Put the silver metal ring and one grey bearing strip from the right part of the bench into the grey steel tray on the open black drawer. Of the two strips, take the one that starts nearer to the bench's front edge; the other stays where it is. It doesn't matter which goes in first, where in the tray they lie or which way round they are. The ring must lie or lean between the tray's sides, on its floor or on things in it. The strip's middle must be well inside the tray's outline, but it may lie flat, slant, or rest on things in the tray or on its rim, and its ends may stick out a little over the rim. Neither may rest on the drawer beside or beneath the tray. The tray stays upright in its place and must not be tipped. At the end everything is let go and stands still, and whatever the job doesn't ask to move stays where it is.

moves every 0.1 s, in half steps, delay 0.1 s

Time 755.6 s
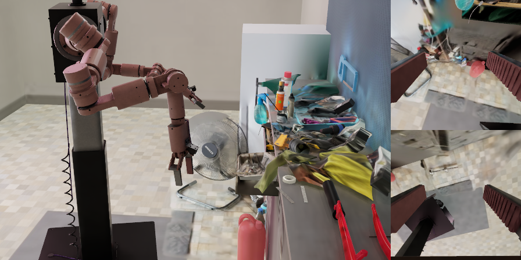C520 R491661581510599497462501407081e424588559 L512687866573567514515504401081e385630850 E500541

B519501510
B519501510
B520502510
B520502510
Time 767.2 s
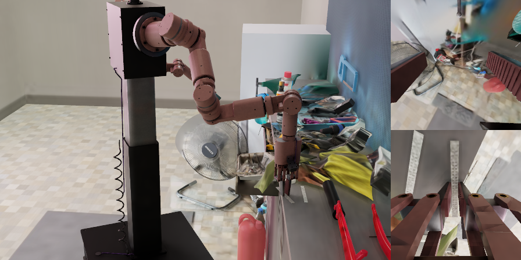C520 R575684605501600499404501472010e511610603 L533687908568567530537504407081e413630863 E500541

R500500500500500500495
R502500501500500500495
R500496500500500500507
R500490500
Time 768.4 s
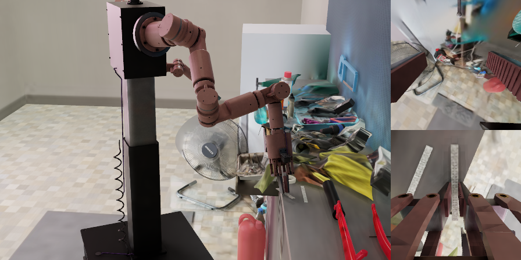C520 R575682605513592463404501471010e509613607 L532687908568567530537504407081e413630863 E500541

R493460519
R486424538
R486430557504486500500
R481442574506474500500
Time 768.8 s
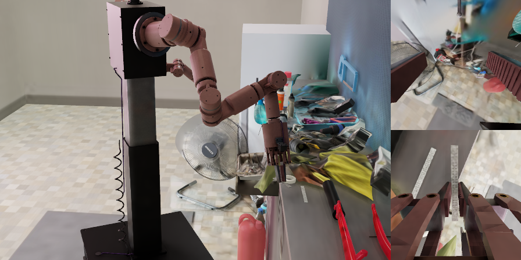C520 R572672612514591462405501469010e511613608 L532687908568567530537504407081e413630863 E500541

R476446576508472501500
R480446578509470499500
R478446577509470499500
R477444579508470501500e548482509
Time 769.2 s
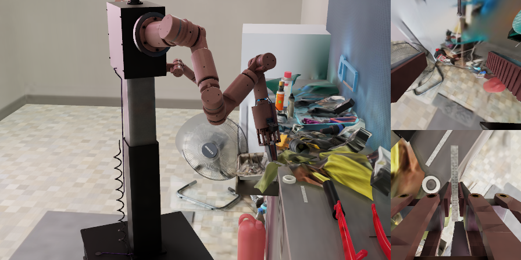C520 R566660629520594471414503450010e516612609 L532687908568567530537504407081e413630863 E500541

R478444577508472501500e559476513
R479444575508470501500
R479446580509470499500
R479446582509470499500
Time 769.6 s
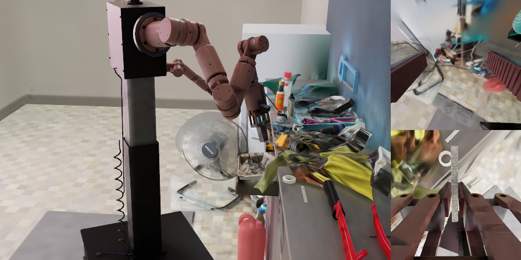C520 R560648646524595482427505431010e528608614 L532687908568567530537504407081e413630863 E500541

R479444582509470499500e587436525
R480442578509470499500
R479444575508470501500
R477444579508470501500e569436562
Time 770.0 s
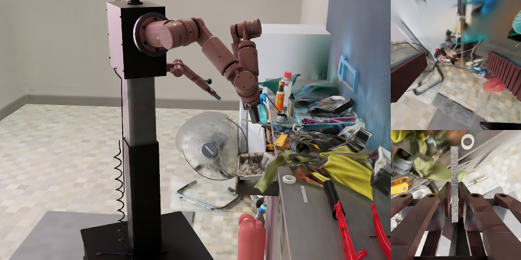C520 R554636664525597495444510418010e544598624 L532687908568567530537504407081e413630863 E500541

R477442579508470501500e562436570
R477444579509470499500
R475444580509470499500
R473444584510468502500e532444580
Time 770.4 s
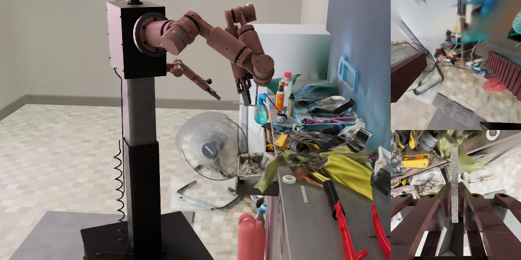C520 R548624681524597507464515408010e556587639 L532687908568567530537504407081e413630863 E500541

R487468546506482500500e518464539
R499492508
hold
hold
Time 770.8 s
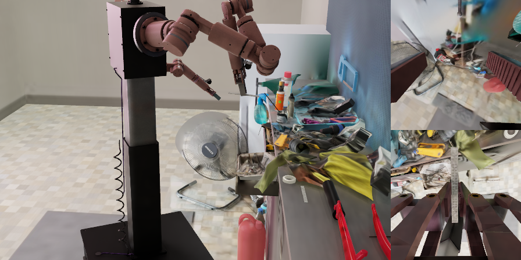C520 R546619690523597513475519405010e560581648 L532687908568567530537504407081e413630863 E500541

hold
R498502506501502503500e500502504
R489504524504502508500e497506508
R481508546510504514500e497512509
R477514568514510520500e492520510
R476518587516512525500e489524513
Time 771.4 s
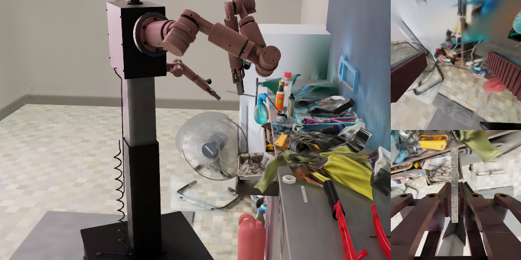C520 R543620697516597517469522407010e559583649 L532687908568567530537504407081e413630863 E500541

R480522599518516526500e486530516
R490530609516520525500e482532519
R503542614514524525500e480534520
R518560613513526522500e477538517
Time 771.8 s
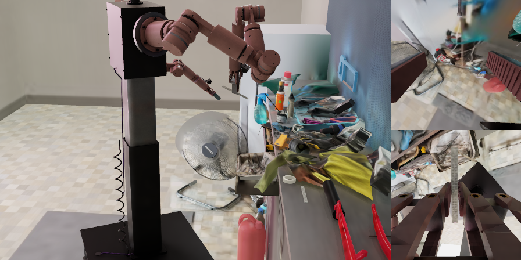C520 R541625721500595530452526416010e556589653 L532687908568567530537504407081e413630863 E500541

R533582606509528516500e474540518
R545604591504528508500e472540519
R552624573500524500500e470540519
R555642552496522494500e468538518
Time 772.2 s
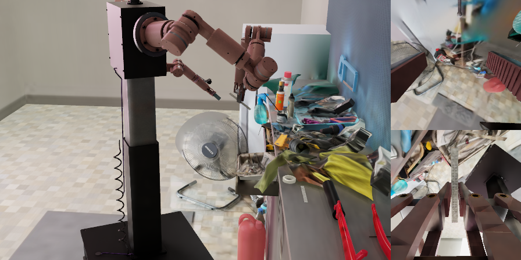C520 R550645743499593537433527431010e550598657 L532687908568567530537504407081e413630863 E500541

R555654529490518488500e468536518
R548658507487510483500e468534518
R542654490485502477500e467532515
R536646477483494477500e468528516
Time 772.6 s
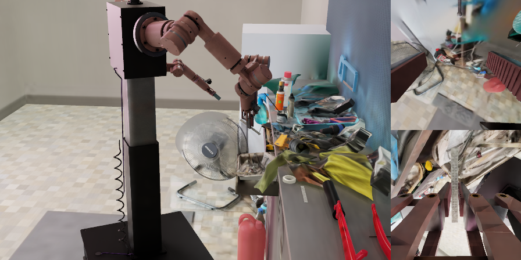C520 R563678749514594530429531437010e543606660 L532687908568567530537504407081e413630863 E500541

R527630472483488477500e469526514
R520612469486486475500e472522511
R513596471487484478500e476518508
R506578472487482483500e478516509
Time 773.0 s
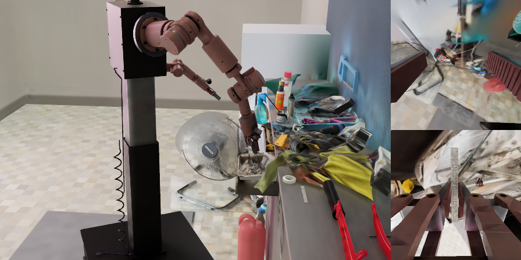C520 R569705743530593521442536427010e537611663 L532687908568567530537504407081e413630863 E500541

R503558480490484486500e483512505
R501540485493488489500e488508504
R498520493498492495500e494504500
R499508497e498502499
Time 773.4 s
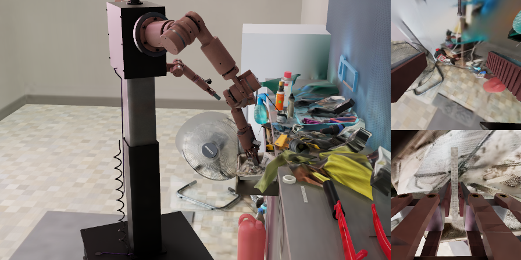C520 R570716740537591519453536419010e533613665 L532687908568567530537504407081e413630863 E500541

hold
hold
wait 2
R503502499
R502504501
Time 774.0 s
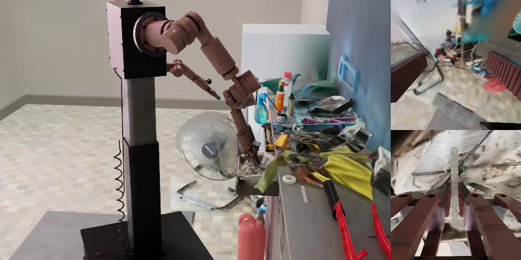C520 R570717739537591520454536419010e533613665 L532687908568567530537504407081e413630863 E500541

R502504501
R502504501
R502504501
R502504501
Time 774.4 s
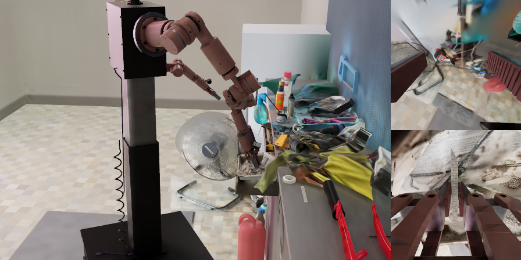C520 R570718739537591519454536419010e533613665 L532687908568567530537504407081e413630863 E500541

R502504501
R502504501
R502506501
R504506501
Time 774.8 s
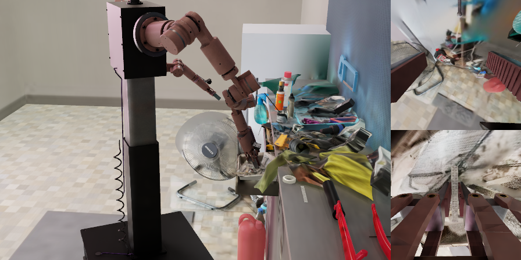C520 R571719739537591519454536419010e533614665 L532687908568567530537504407081e413630863 E500541

R504504501
hold
R502504501
R502506501
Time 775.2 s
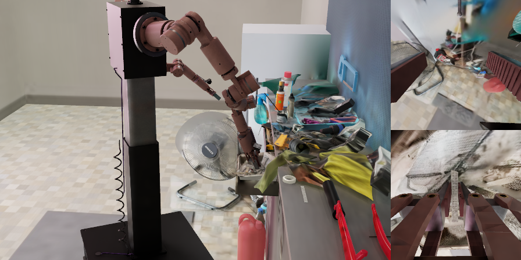C520 R571720739537591519454536419010e532614666 L532687908568567530537504407081e413630863 E500541

R502504501
R502504501
R501504503
R501504503
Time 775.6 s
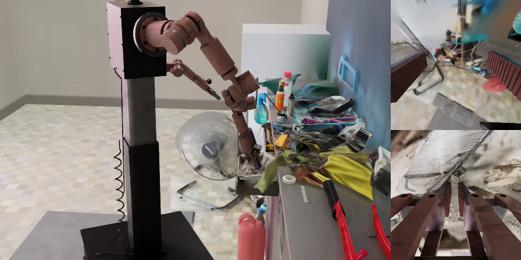C520 R571721739537591519454536419010e532614667 L532687908568567530537504407081e413630863 E500541

R502504501
R502504501
R504504501
R504506501
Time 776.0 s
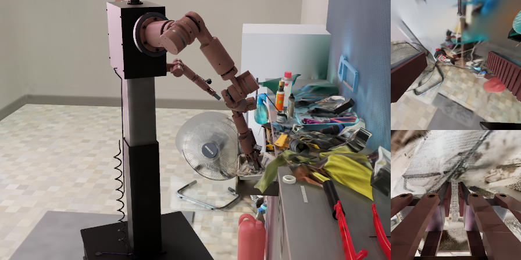C520 R572722740537591519454536419010e532614668 L532687908568567530537504407081e413630863 E500541

R502506501
hold
hold
hold
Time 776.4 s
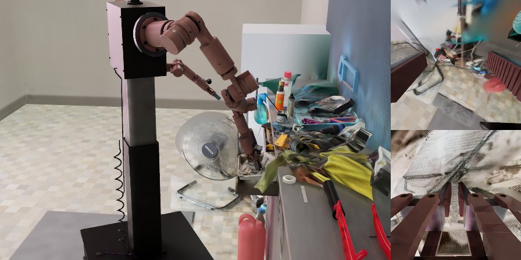C520 R572722740537591519454536419010e531614668 L532687908568567530537504407081e413630863 E500541

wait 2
R500500500500500500516
R500500500500500500516
R500500500500500500511
hold
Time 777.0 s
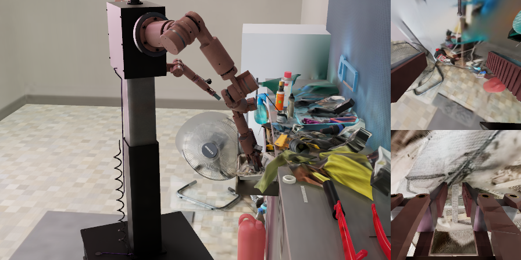C520 R572722740537591520454536419024e532614668 L532687908568567530537504407081e413630863 E500541

hold
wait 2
R486460486
R472420473
R481416454495490502510
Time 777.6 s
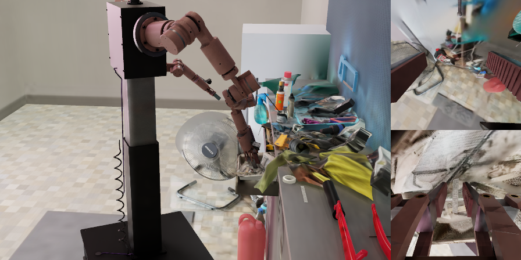C520 R569716739537591520454536419025e534612664 L532687908568567530537504407081e413630863 E500541

R491422437490480505510
R498424431489476507519
R498426429486474508514
R499426427485474505521
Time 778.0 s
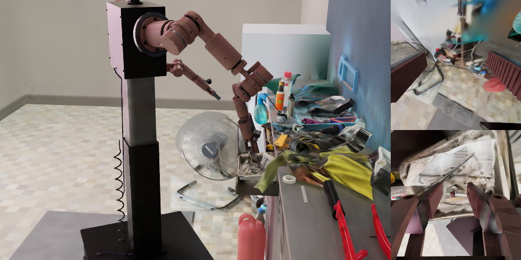C520 R566699726529594518466528410041e544603649 L532687908568567530537504407081e413630863 E500541

R498424429487474506514
R498424429486474508517
R498426429485474507511
R498426429485472507507
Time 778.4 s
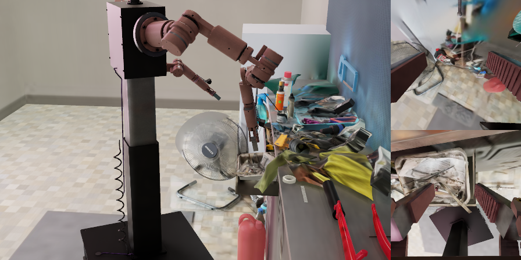C520 R564682710521597512485516402063e552589637 L532687908568567530537504407081e413630863 E500541

R498424429486474508500
R498424429487474506500
R498424429487474506500
R501458462492488504500
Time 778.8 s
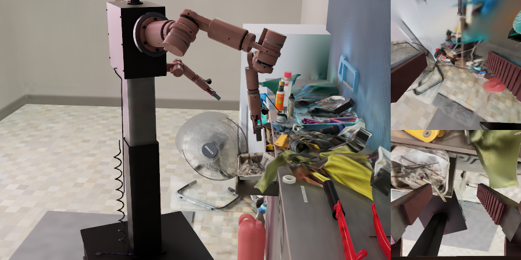C520 R562666694513599505506504400066e556575628 L532687908568567530537504407081e413630863 E500541

R505490493
hold
hold
hold
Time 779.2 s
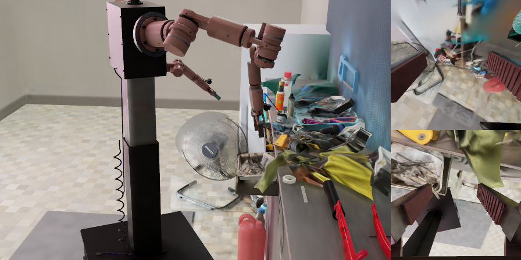C520 R563662691512599503509502400066e555570625 L532687908568567530537504407081e413630863 E500541

R500504494499498502500e500496496
R501512475498494506500e495484483
R502520454497492508500e492470469
R509524431497492509500e485458458
R518524411497494509500e480448450
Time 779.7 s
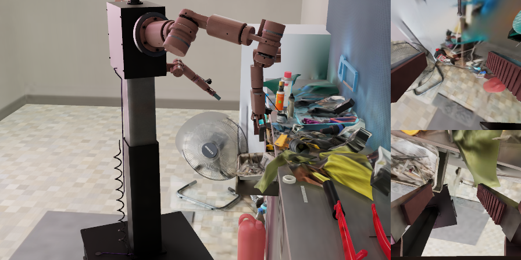C520 R563666684507600502515501401067e554565620 L532687908568567530537504407081e413630863 E500541

R525524396497498508500e471442445
R536520385500502504500e464440442
R543512377503506499500e458440442
R549506373503508492500e454444447
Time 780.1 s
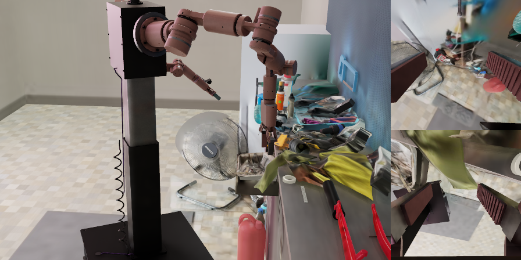C520 R569671662502600503517502401067e548554609 L532687908568567530537504407081e413630863 E500541

R548500377500508489500e453454453
R542496387498510489500e458464463
R533494412500508489500e465470472
R518496445500504494500e478482483
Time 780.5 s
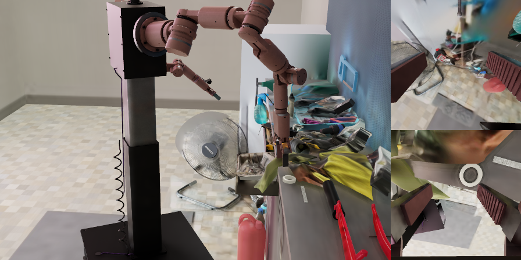C520 R579671637510599503511502401067e539544600 L532687908568567530537504407081e413630863 E500541

R506498479e491494495
R500500496
hold
hold
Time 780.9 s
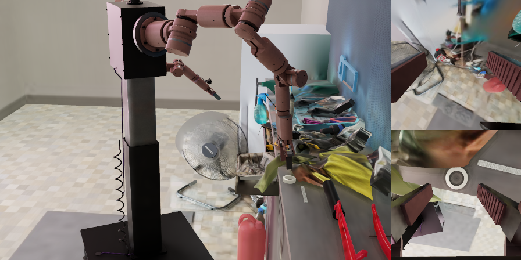C520 R580670632512599503510502401067e537542598 L532687908568567530537504407081e413630863 E500541

hold
R503512499
R505524498
R505526498
R505526498
R505528498
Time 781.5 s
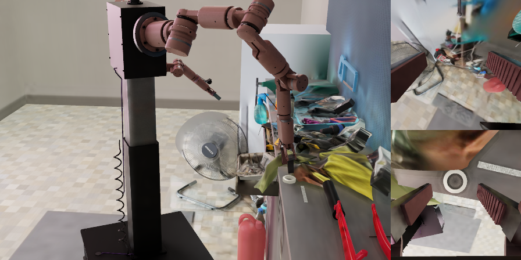C520 R582675632512599503509502400067e539544599 L532687908568567530537504407081e413630863 E500541

R503528497
R501520498
R500520500
R504526501
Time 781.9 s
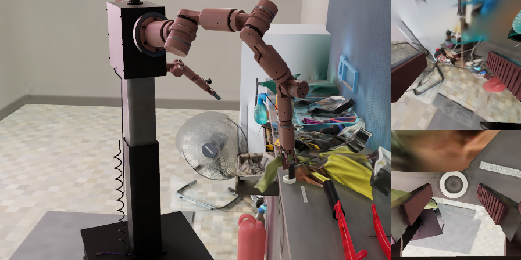C520 R583679631512599503509502400067e541547601 L532687908568567530537504407081e413630863 E500541

R502522501
R500516500
R500508500498500499493
R500502500498500499493
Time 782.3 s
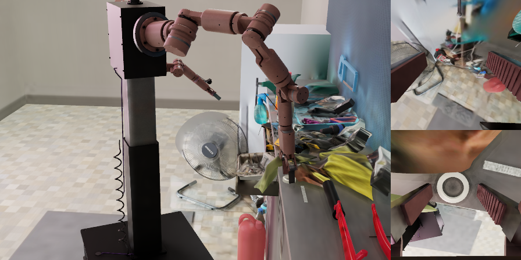C520 R583683631512599502509501400066e543549603 L532687908568567530537504407081e413630863 E500541

R499500502500500500485
R500500500500500500485
R500500500500500500485
R500500500500500500485
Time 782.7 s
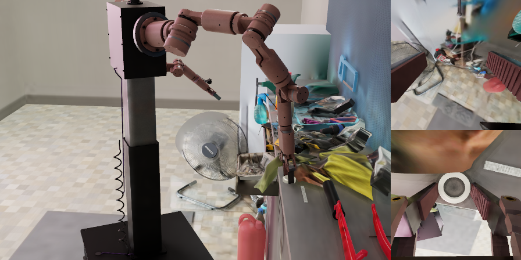C520 R583683631512599502510501400049e543549603 L532687908568567530537504407081e413630863 E500541

R500502500500500500485
R500500500500500500493
R500500500500500500493
R469474516500500500493
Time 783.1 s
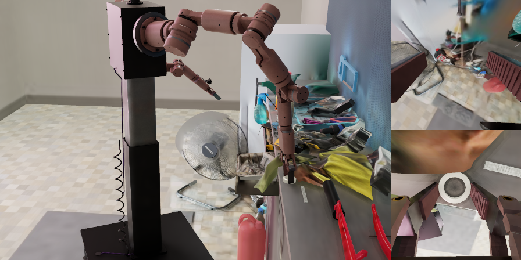C520 R583683631512599502510501400048e543549602 L532687908568567530537504407081e413630863 E500541

R438446530
R450438556
R464440574
R466440581
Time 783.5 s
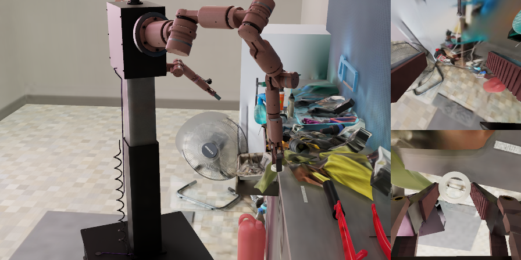C520 R572673640512599502509501400048e540544600 L533687908568567530537504407081e413630863 E500541

R468442582
R467442584
R465442583
R483468547
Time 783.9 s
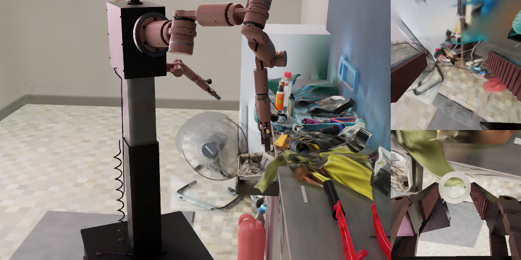C520 R563659659512599502509501400048e542542603 L533687908568567530537504407081e413630863 E500541

R500494513
hold
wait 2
R504504506498498499490e506504507
R515514518495490496490e523514525
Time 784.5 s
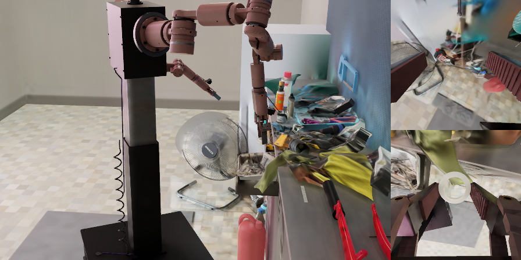C520 R563658662512599502510501401048e545543606 L532687908568567530537504407081e413630863 E500541

R528526540493478491490e542528547
R533538566492470486490e553546571
R531546596494468483490e557564589
R518550626498466482490e551580604
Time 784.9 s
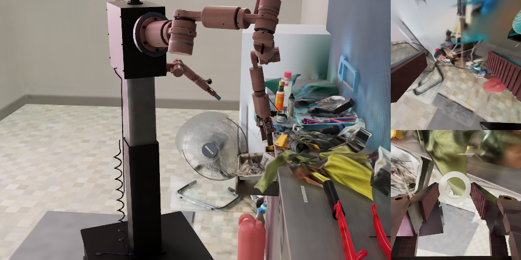C520 R569664672521598499527494404048e552551617 L533687908568567530537504407081e413630863 E500541

R499550649506468483490e535590607
R483546658512472485490e519596605
R466538656513478488490e504592599
R456528637514486492490e494582587
